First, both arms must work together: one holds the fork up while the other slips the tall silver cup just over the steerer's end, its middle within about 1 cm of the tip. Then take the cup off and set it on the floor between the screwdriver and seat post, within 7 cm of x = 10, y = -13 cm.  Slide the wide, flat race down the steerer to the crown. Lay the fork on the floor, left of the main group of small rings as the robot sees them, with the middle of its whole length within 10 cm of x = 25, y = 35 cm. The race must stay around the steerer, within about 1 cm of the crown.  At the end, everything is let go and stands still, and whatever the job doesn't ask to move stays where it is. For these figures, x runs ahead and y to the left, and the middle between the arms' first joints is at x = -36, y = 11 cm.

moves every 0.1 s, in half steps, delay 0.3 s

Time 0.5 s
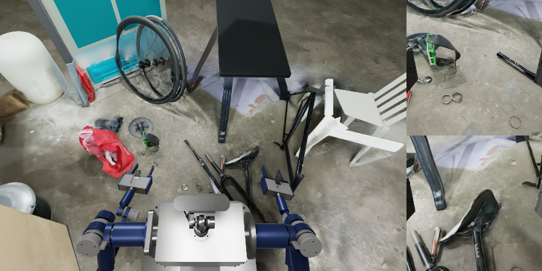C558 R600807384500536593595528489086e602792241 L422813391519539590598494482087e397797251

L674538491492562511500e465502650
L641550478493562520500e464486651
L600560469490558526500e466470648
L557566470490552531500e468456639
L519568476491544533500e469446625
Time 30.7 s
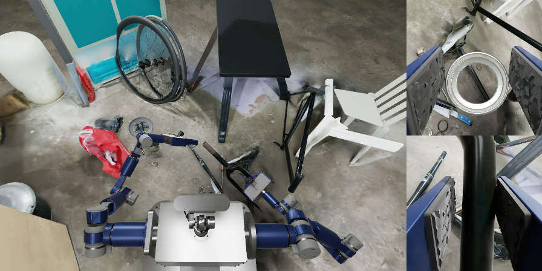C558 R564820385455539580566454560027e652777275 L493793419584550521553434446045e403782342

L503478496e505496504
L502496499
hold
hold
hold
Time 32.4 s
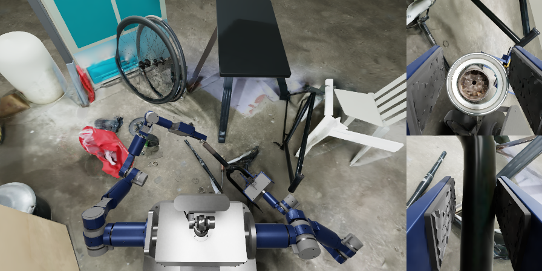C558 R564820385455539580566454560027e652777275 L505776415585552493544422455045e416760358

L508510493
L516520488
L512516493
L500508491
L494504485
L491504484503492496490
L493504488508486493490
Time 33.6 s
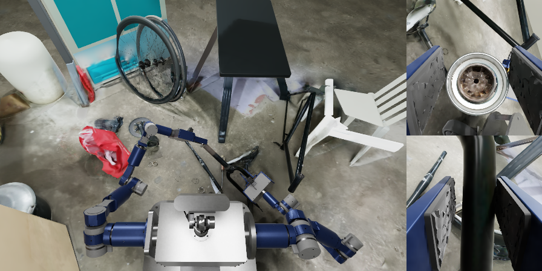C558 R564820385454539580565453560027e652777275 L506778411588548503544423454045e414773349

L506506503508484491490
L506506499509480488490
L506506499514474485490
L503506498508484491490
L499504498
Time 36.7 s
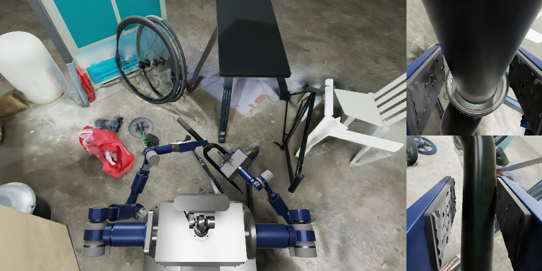C558 R530790405455540580566455560026e617796309 L507780411588530536545423455045e418794326

L500500500500500500520
L500500500500500500511
hold
hold
hold
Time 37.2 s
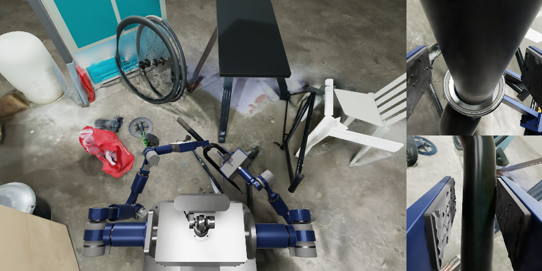C558 R530790405454539580566455560026e617796309 L507780411588530536544423455065e418794326

L491498496
L481496490
L469494485
L462492482
L460490481
L459490480
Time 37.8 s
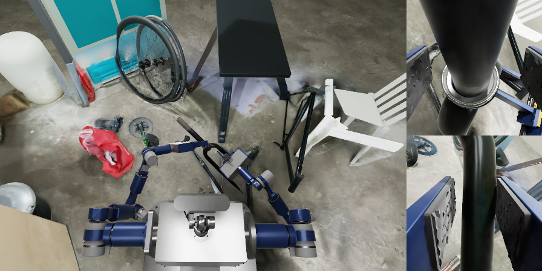C558 R530790405454539580566455560026e617796309 L505778410589530536544423454065e416794325

L460472470
L461456460
L466444455500500500494
L466436452501500502494
L482464471
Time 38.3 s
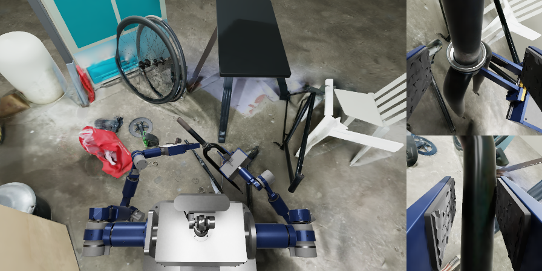C558 R530790405454539580566455560026e617796309 L495774404589530536544422455065e411796323

L497494495
hold
hold
hold
hold
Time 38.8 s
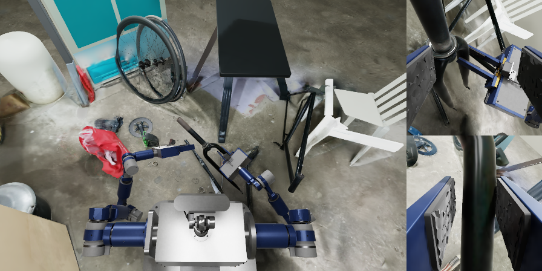C558 R530790405454539580566455560026e617796309 L489763395589529536544423454059e408795324

Le501498502
L506506499505504504500e503498505
L514514497510508510500e508496509
L522518494516512516500e514494513
L527522491521514520500e518492515
L531528490524518526500e519490517
L533532489528522530500e523486521
L534532488533526530500e528486521
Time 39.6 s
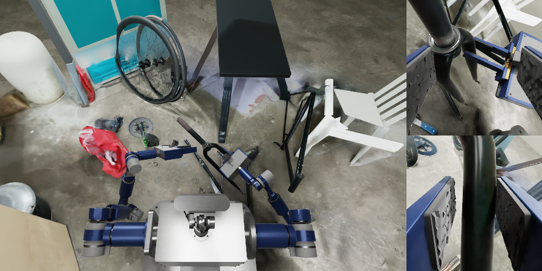C558 R530790405454539580566455560026e617796309 L492767394588535533548432444059e410794326

L538534486535528533500e528484521
L537536484537532537500e530480524
L532534484540536539500e534480524
L529532486543538540500e533478523
L526530485543538540500e533478523
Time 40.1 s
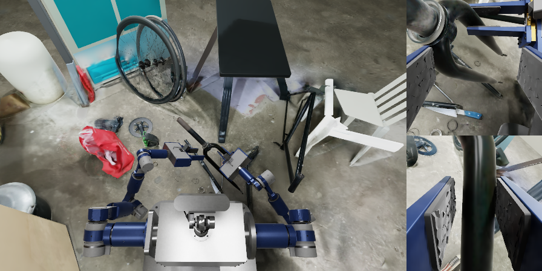C558 R530790405454539580566455560026e617796309 L501776391583550526547463420059e415791330

L523526487544540542500e535476522
L517522490544542542500e535472522
L512518493542542543500e534472520
L509512495542542543500e536472519
L505506497540542542500e532472516
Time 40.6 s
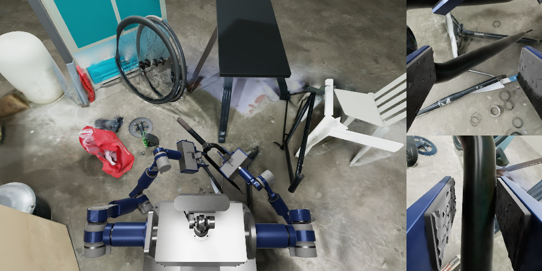C558 R530790405454539580566455560026e617796309 L508785387567570523517515403059e425785337

L503502501536540539500e531472515
L499496503535536538500e529474511
L497494504531532535500e526476510
L496492505528530533500e524476510
L496488505524526530500e520478507
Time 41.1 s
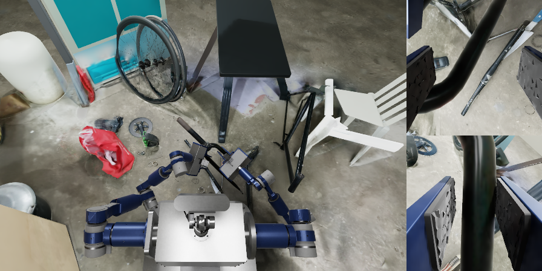C558 R530790405454539580566455560026e617796309 L510788386544584531461549422059e434777342

L496488505521520525500e519482505
L496488505518516520500e514486504
L497492504511512515500e511488503
L499494503505506509500e508492502
Le503498501
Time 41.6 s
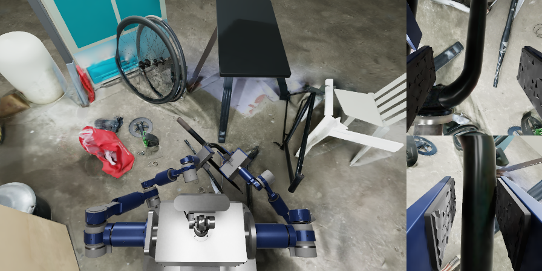C558 R530790405454539580566455560026e617796309 L509786387530586541432549446059e440772344

hold
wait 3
L505516504
L510530510
L511534512500500500495
L511536512500500500495e512528468
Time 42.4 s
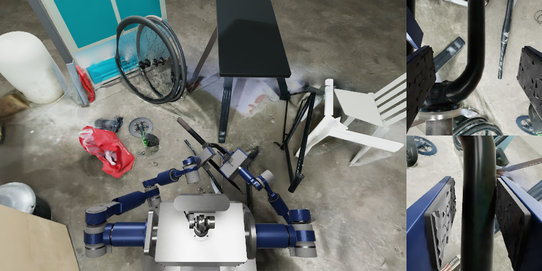C558 R530790405454539580566455560026e617796309 L509785387526586544425547453059e442771344

L511536512e518530462
L512536509
L510532510
L509526508
L506518506e518516471
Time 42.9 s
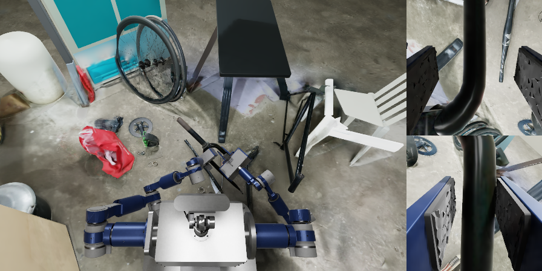C558 R530790405454539580566455560026e617796309 L512794391525586544425546453055e443776339

L505514504e523518464
L505514502
L504512503
L504510503
L504508503500500500495e516510475
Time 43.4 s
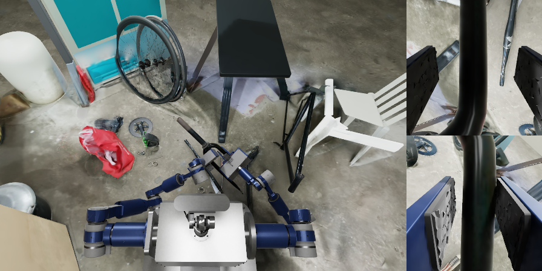C558 R530790405454539580566455560026e617796309 L513800392525586544425546453055e445779334

L502508503500500500495e520510470
L503510501
L503508501500500500495
L501506502
L501502502500500500460e512504484
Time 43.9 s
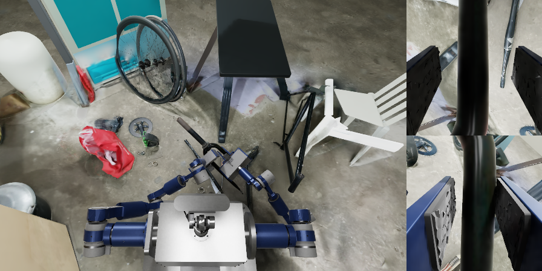C558 R530790405454539580566455560026e617796309 L514803393525586544425546453051e447780330

L500500500500500500460e513504483
L499502498500498500475
L500500500500498500475
L500500500499500498475
hold
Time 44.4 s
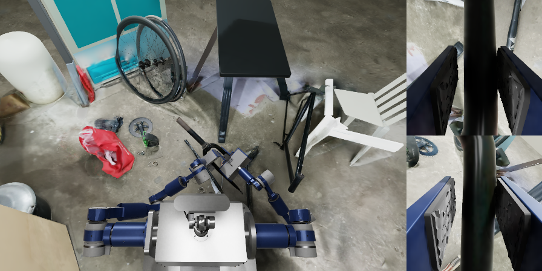C558 R529790405454540580566455560026e617796309 L515803394526585545424547455026e449781328

hold
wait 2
R500500500500500500528
R500500500500500500528
R501500502503498496516
R500506500 L503496501
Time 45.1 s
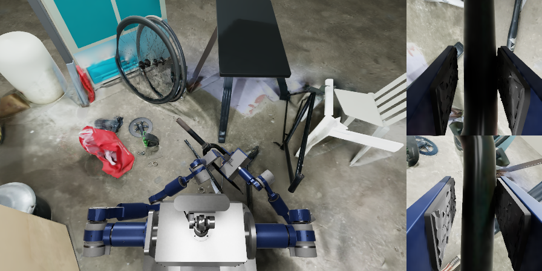C558 R529789405454539580566455560032e617796309 L515803394526586545425547454026e449781328

R500506500
hold
R502488483
R504476466
R516458454500500500504
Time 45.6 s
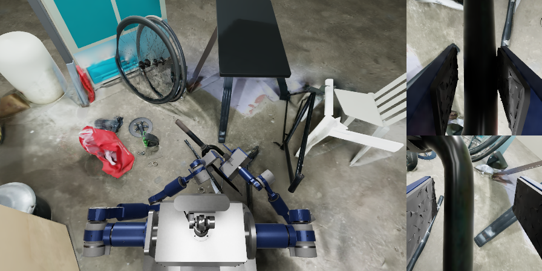C558 R529788406454538580566455560054e617796309 L514806393525587543424545452026e448782328

R525444447
R547434457500500500508
R567428472500500500506
R571426476502500499508
R574426477501500497506
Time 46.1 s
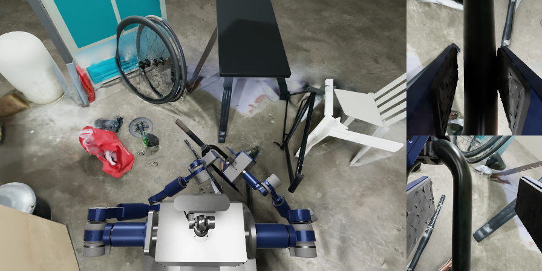C558 R534778395454538580566455560059e622791312 L514806393525587543424545453026e448782328

R555456492503502494500e626290539
R522482502e531434503
hold
hold
hold
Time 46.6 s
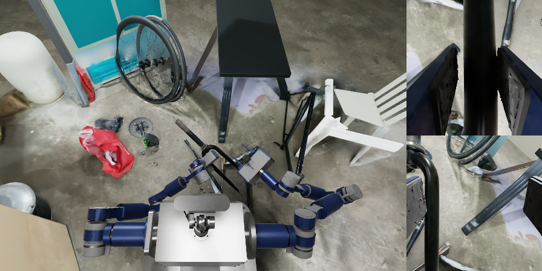C558 R549762390454538581566454559069e653753327 L514806393525587543424545453026e448782328

L497502502498498501490e501498502
L491506505495490496490e497502502
L485512506492482491490e490508499
L474520508489474488490e485512497
L466524510487468485490e478514498
L461528513485462481490e474516499
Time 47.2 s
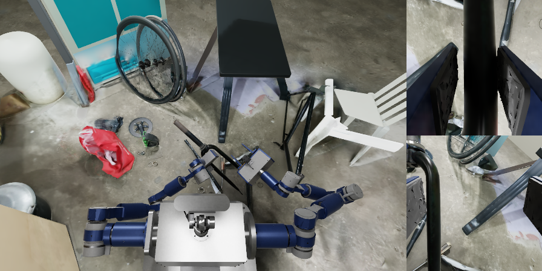C558 R549762390454538581566454559069e653752327 L513806394524587543428546448026e448782328

L455532514481456479490e473518497
L448532513480450477490e470518496
L443532516480446477490e468518495
L439534518480446477490e466518496
L436532517480444477490e463518496
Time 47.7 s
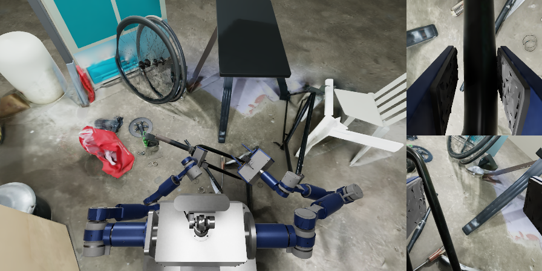C558 R549762390454538581566454559069e653752327 L504812396525589539457546423026e442786327

L434530517480442477490e463518496
L433526515482442476490e464518493
L433524515483444478490e463516491
L433522515484446479490e464514493
L436518513486448480490e466514492
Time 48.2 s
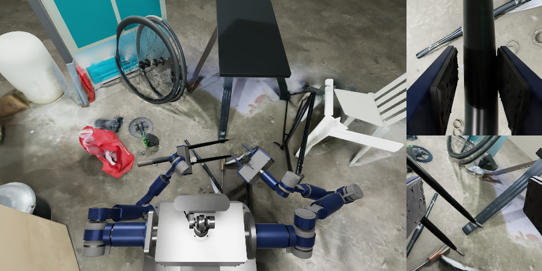C558 R549762390454538581566454559069e653752327 L486821401524590536522531408026e432791325

L442514512489452481490e467512491
L447512512490458483490e473510492
L454510508492466486490e476508495
L462508505494474490490e481506495
L472506504496480493490e487504498
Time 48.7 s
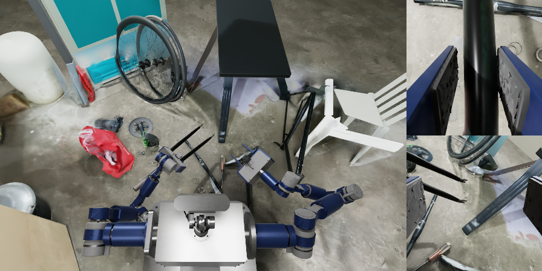C558 R549762390454538581566454559069e653752327 L469826405523590537570511430026e423795323

L485502502497488495490e493502499
L494500501e497500502
hold
hold
hold
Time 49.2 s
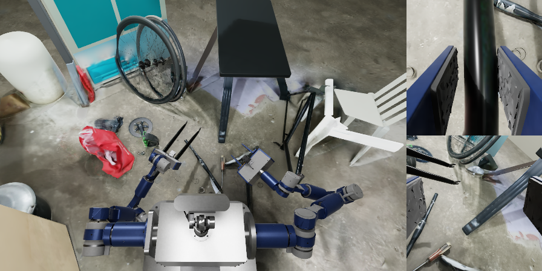C558 R549762390454538581566454559069e653752327 L462827406523589538584502445026e419796322

hold
L499508503499498503490e500500500
L495520516501492502490e500500500
L491538533502482499490e498502497
L486556545503476501490e498502497
L482570549505472502490e500502496
L478582551507470501490e499504494
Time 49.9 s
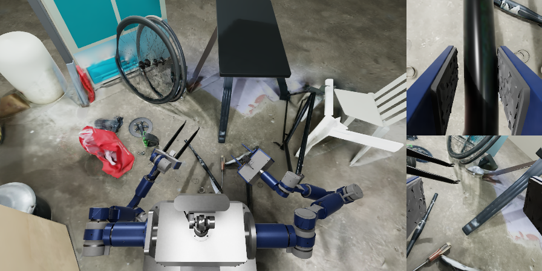C558 R549762390454538581566454559069e653752327 L461830409521589540586503449026e419796322

L476592548507470501490e499504494
L475594542508474502490e499502494
L476594532510480501490e498504492
L481594520509484500490e497504490
L487590510508488498490e499504494
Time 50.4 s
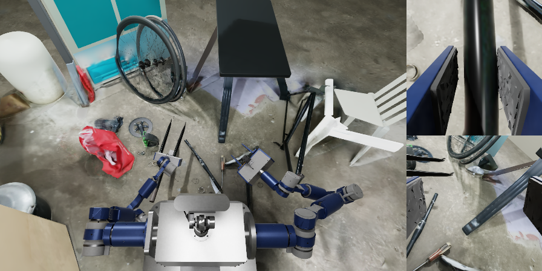C558 R549762390454538581566454559069e653752327 L456852422508587549597505475026e419797320

L491580500505492497490e499504494
L494568494503496498490e498502497
L496550493e498502497
L498528497502500499490e499502498
L499508498e499502498
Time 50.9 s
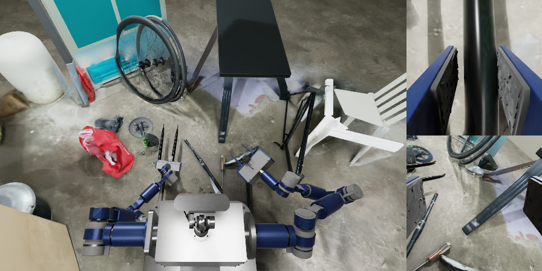C558 R549762390454538581566454559069e653752327 L452876425503583556599504489026e418798319

hold
hold
hold
hold
L500504500
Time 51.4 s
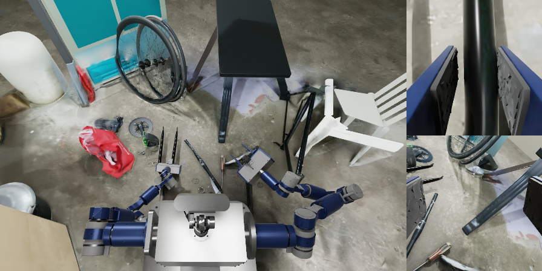C558 R549762390454538581566454559069e653752327 L451881425503582556599503490026e418798318

L500510500
L500510500
L501508502
L501508502
L500508500
L500510500
L500508500
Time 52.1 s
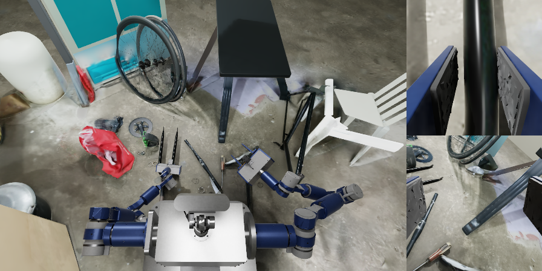C558 R549762390454538581566454559069e653752327 L451883424503582556599504489026e418797319

L500508500
L500508500
L500510500
L499508503
L501508502
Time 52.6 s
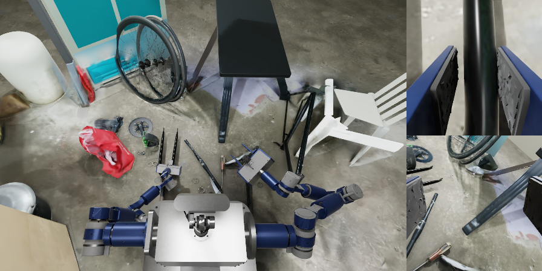C558 R549762390454538581566454559069e653752327 L451886424503582556599504489026e419797320

L500508500
L500510500
L500508500
L500508500
L500508500
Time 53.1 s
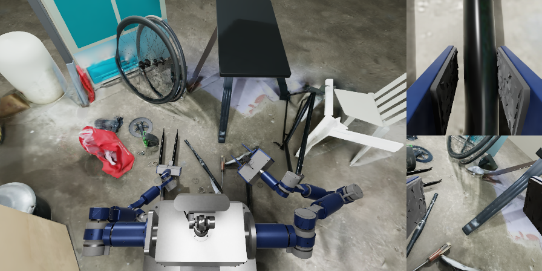C558 R549762390454538581566454559069e653752327 L451888424503582557599504489026e420797321

L501508502
L500508500
L500508500
L500510500
L500510500
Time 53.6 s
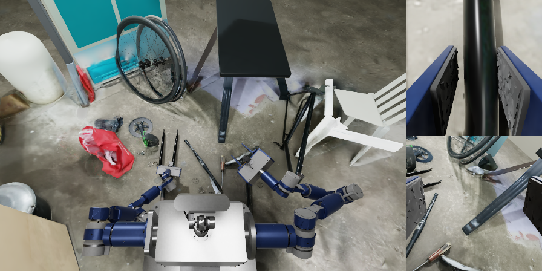C558 R549762390454538581566454559069e653752327 L451891424503582557599504489026e420796322

L499508503
L501508502
L499510498
L501512497
L500500500
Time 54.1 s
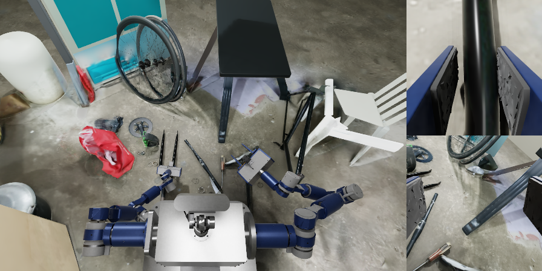C558 R549762390454538581566454559069e653752327 L451892425503582557599504489026e421795323

L500500500500500500490
L500506496
L498502497
L498502497
L498504497
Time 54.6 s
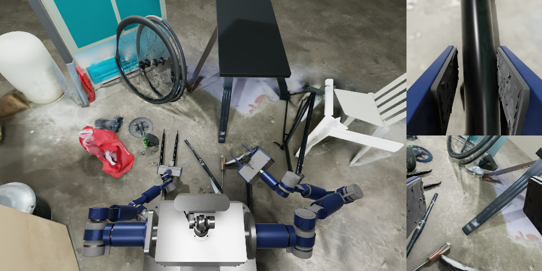C558 R549762390454538581566454559069e653752327 L452892426504581558599504488026e422794324

L498502497
R499502503e502496499
R497508511496500500500e499500503
R495516519493500499500e492510507
R489526525493500499500e486516508
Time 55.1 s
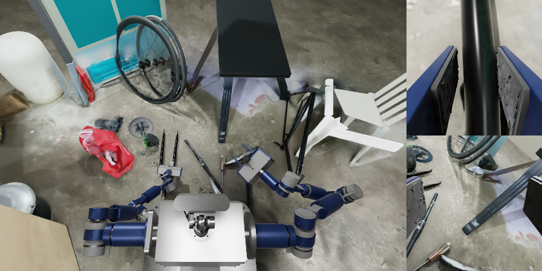C558 R549762390454538581566454559069e653752327 L452892426504581558599504488026e422794324

R485536534488500500500e480520514
R480546539486500499500e473524517
R475556542484498500500e469528518
R471568542483498498500e463530521
R466578542480498497500e455532523
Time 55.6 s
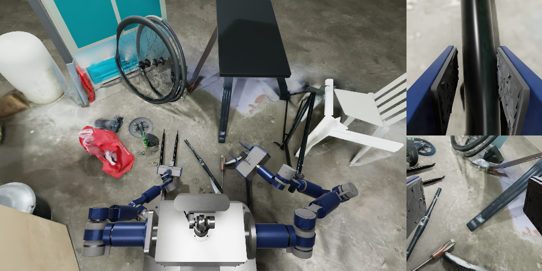C558 R546769397455544578566458562069e649755330 L452892426504581558599504488026e422794324

R460586539479496496500e451534523
R457596533477496497500e448534522
R453606527477494497500e446534519
R451612519476494495500e441534517
R448618509475492493500e436532517
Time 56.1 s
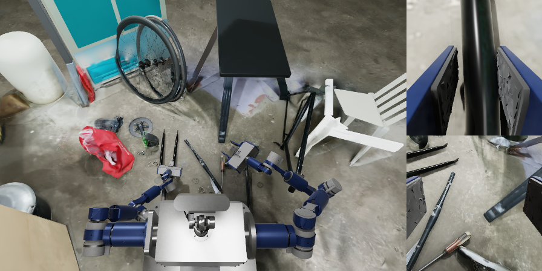C558 R539787408455557569564467569069e640763335 L452892426504581558599504488026e422794324

R443622497477490492500e435530516
R445622488478490494500e435528511
R444622479477490492500e433526508
R448620469479490491500e430524507
R448616460482488492500e431520504
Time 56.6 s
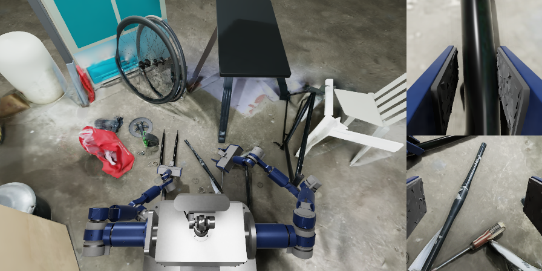C558 R524822412455574549556481580069e622772340 L452892426504581558599504488026e422794324

R452610456483488491500e433516503
R457602453483488491500e434514501
R464596449485488490500e437512499
R468584447488488491500e442508498
R473574451488488491500e446506498
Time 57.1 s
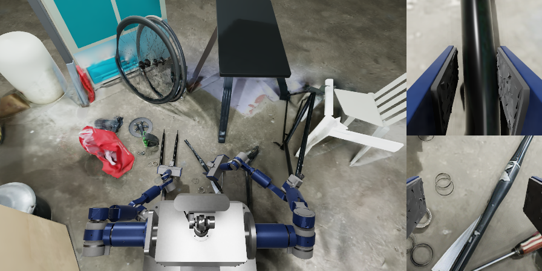C558 R511854403458585530546492588069e604778341 L452892426504581558599504488026e422794324

R479566454491490492500e450504496
R482554460492492493500e459504496
R487542464493492495500e463502496
R489532472495494496500e473502497
R494524481497496495500e480500497
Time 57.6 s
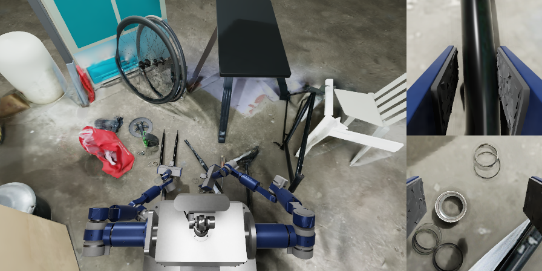C558 R504875390463591516536498593069e590780340 L452892426504581558599504488026e422794324

R498514488e489500497
R497504495e497500499
hold
hold
hold
